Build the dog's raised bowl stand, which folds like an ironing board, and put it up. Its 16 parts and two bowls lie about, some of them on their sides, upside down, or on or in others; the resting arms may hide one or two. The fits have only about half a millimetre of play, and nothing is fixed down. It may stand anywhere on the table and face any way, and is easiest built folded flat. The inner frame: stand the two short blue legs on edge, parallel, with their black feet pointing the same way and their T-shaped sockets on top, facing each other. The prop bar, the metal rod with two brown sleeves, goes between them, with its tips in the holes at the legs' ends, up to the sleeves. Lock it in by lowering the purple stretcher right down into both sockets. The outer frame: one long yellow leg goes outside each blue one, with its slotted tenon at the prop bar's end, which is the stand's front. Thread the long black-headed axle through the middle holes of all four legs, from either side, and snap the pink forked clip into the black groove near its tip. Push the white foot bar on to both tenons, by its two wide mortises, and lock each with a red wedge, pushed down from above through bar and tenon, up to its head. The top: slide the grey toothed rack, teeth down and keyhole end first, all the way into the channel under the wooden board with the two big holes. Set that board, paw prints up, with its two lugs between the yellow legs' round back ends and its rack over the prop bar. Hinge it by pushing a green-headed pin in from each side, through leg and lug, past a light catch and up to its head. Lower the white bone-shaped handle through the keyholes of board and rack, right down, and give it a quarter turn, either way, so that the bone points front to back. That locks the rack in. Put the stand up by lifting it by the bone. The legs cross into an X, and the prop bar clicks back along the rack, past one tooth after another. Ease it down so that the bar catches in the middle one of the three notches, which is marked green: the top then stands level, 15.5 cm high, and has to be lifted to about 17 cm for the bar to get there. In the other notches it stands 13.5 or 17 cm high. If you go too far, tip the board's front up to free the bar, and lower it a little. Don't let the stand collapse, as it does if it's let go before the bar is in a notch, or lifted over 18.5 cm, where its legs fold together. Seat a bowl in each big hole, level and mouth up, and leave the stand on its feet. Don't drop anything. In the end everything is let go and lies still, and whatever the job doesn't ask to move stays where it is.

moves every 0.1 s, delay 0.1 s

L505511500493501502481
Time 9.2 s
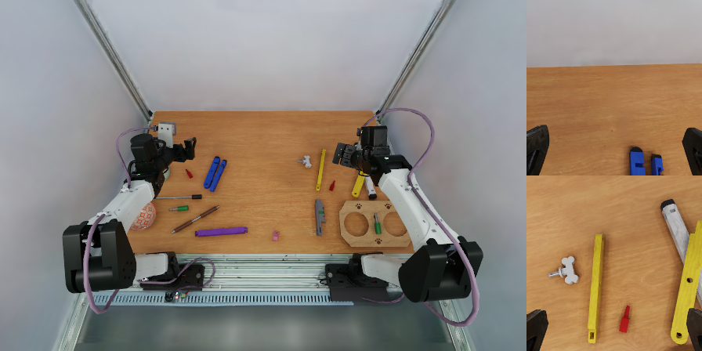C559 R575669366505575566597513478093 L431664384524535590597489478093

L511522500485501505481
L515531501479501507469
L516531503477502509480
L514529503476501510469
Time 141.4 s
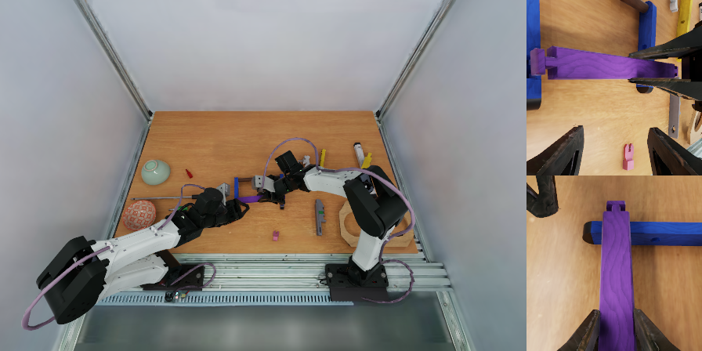C559 R496705341429570495493500600022 L484697329563564544571429501045

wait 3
R502496500
R502493501
R503490501
R502493502
R501495503
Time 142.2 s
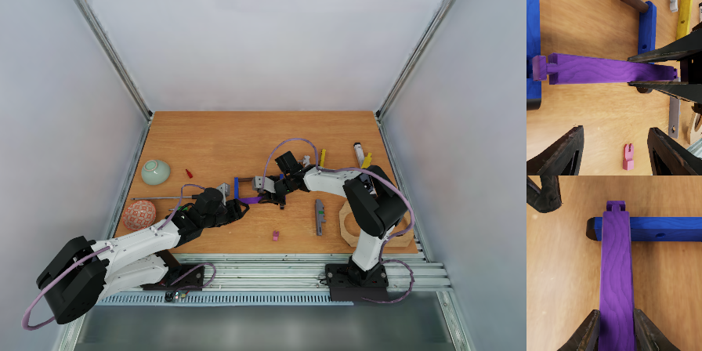C559 R496706340430571494493502600022 L484697329563564544571429501045

R499497504
R499498504
R499498505
R500498505
R500498505
R499498504
R499498504
R499498503
R500499502
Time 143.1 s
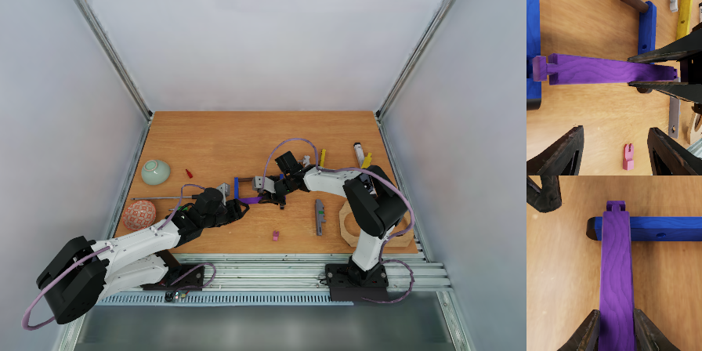C559 R496705340430571494493501600022 L484697329563564544571429501045

hold
hold
hold
hold
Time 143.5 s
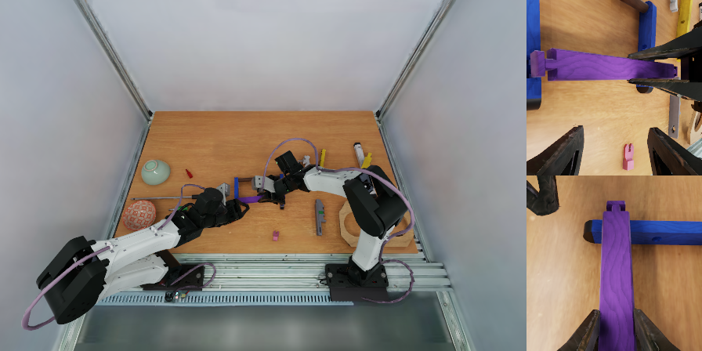C559 R496705341429570495493500600022 L484697329563564544571429501045

hold
hold
hold
hold
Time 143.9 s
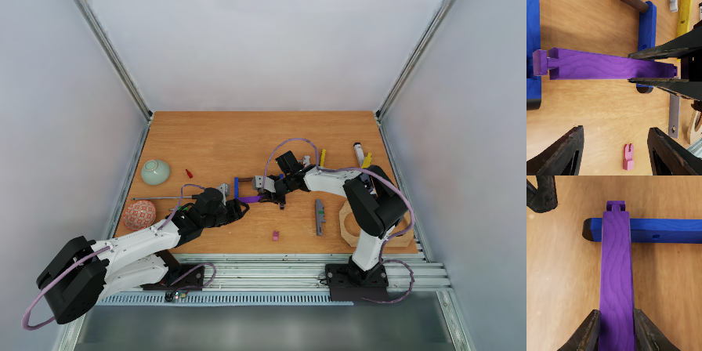C559 R496705341429570495493500600022 L484697329563564544571429501045

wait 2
R499500499
R499502499
R499503499
R499504500
R499505500
R499506500
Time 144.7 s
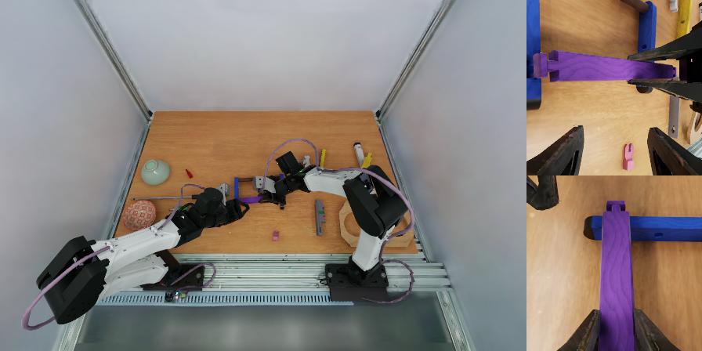C559 R496706341429570495493500600022 L484697329563564544571429501045

R499507499
R498507499
R498506499
R497506499
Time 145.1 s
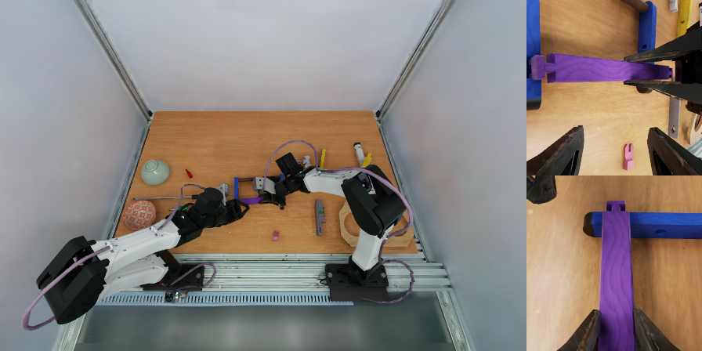C559 R496708341429570495493500600022 L484697329563564544571429501045

R497506499
R497506499
R498505499
R498504498
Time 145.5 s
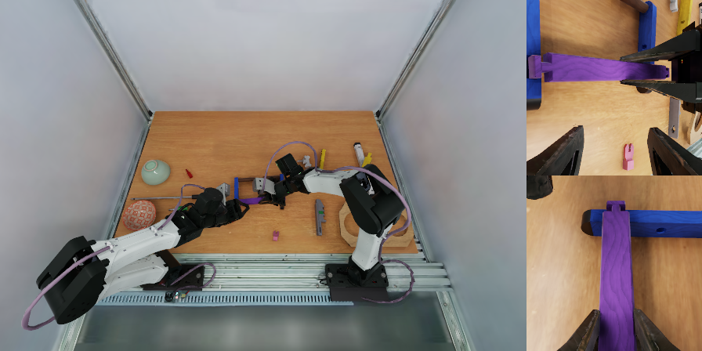C559 R496709341429570495493500600022 L484697329563564544571429501045

R498503498
R498502499
R498502499
R498502499
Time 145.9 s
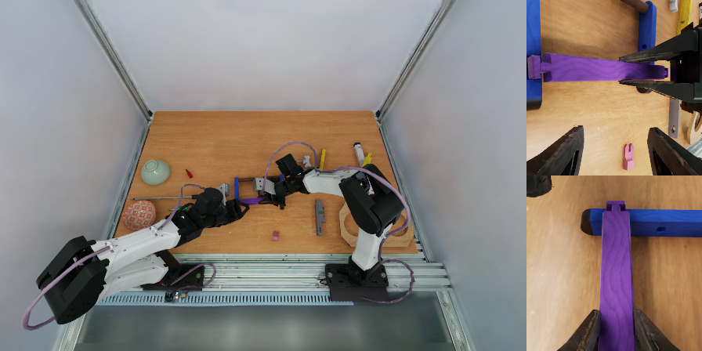C559 R496709341429570495493500600022 L484697329563564544571429501045

R499501499
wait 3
R499500500
R498500500
R497501500
R497501500499500501490
R496502500
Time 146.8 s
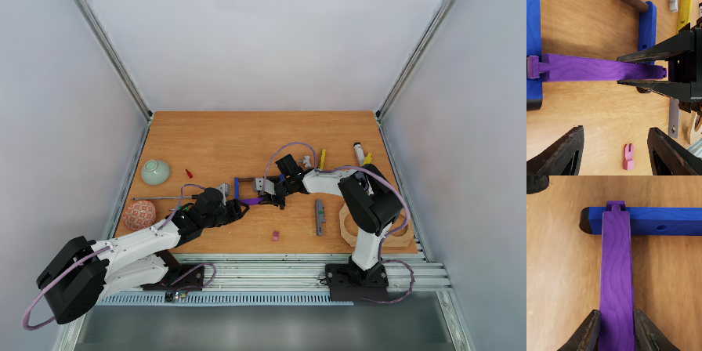C559 R496710341429570495493500600022 L484697329563564544571429501045

R496501500
R496500500
R497501500
R497501500
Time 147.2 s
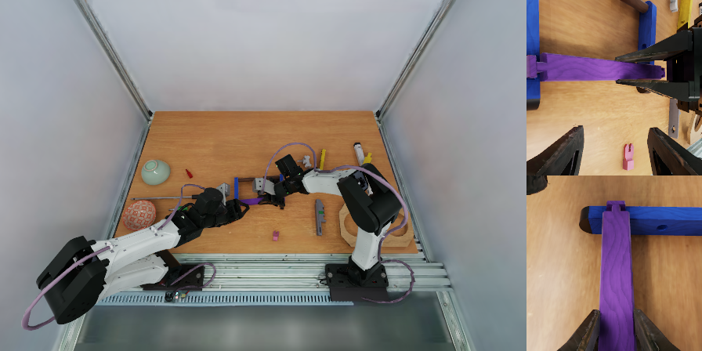C559 R496710341428570495493500600022 L484697329563564544571429501045

R497501500
R497501500
R497501500
R497501500
R498501499
R498501499
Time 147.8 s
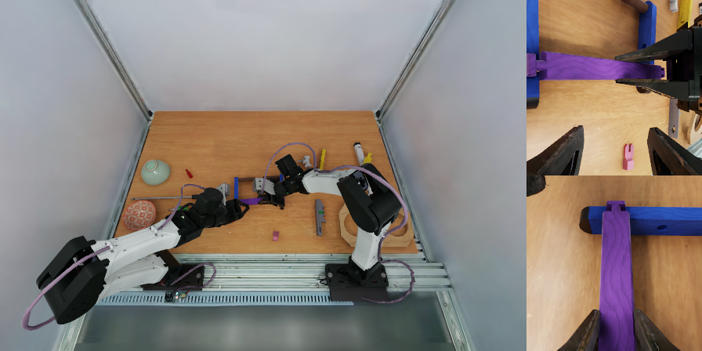C559 R496710341428569495494501600022 L484697329563564544571429501045

R498501499
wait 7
R499502499
R499503499500500501490
R498503500
R498504499
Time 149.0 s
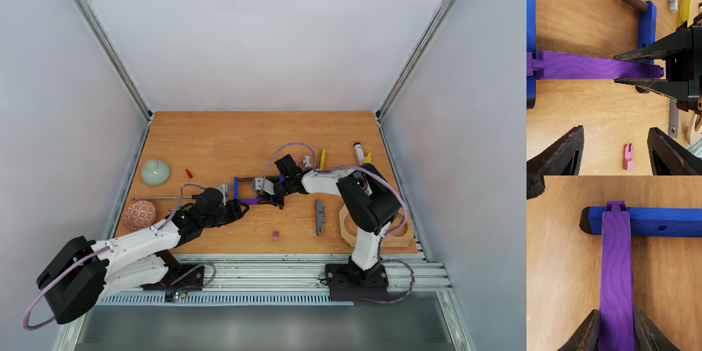C559 R495710341428569495494500600022 L484697329563564544571429501045

R499505499
R500506499
R502508500500500501490
R503510500
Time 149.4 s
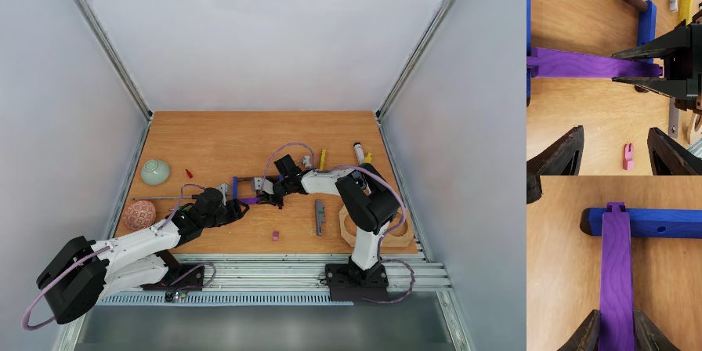C559 R494710342427568495494500600022 L484697329563564544571429501045

R503512499
R505514499
R507516499
R508517498
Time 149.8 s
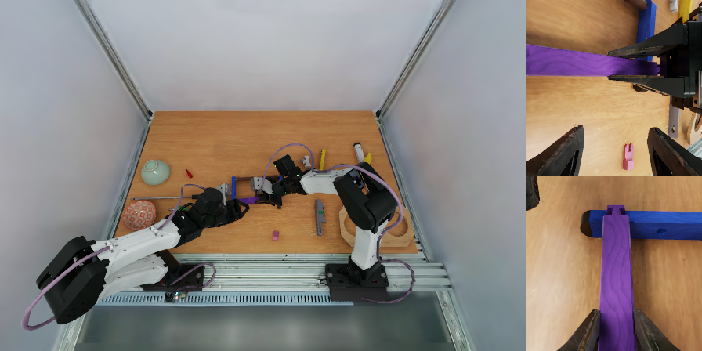C559 R493710342425566495493500600022 L484697329563564544571429501045

R509519498
R510519498500501497490
R510519498500501496490
R511518497500501496490
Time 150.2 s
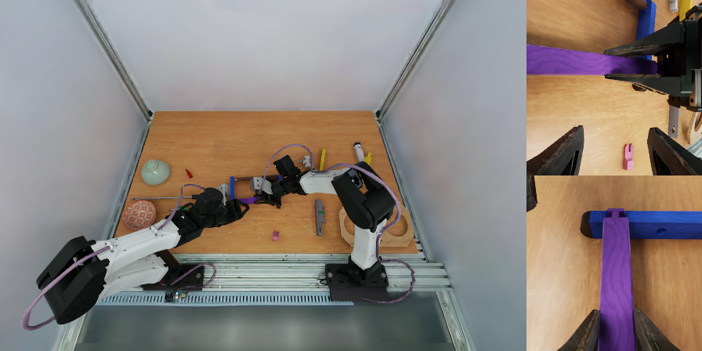C559 R492710342424564494493500600022 L484697329563564544571429501045

R512517497500502495490
R512516497500502495490
R512516497499502495490
R512516497499502495490
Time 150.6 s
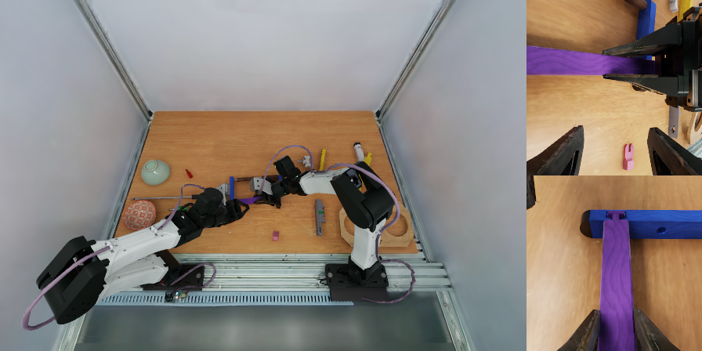C559 R492711342423564495492499600022 L484697329563564544571429501045

R512516497499502495490
R510516497499502495490
R508516496499502495490
R506516497499502495490
R505516497499502495490
R504515497499502495490
R505515497499503495490
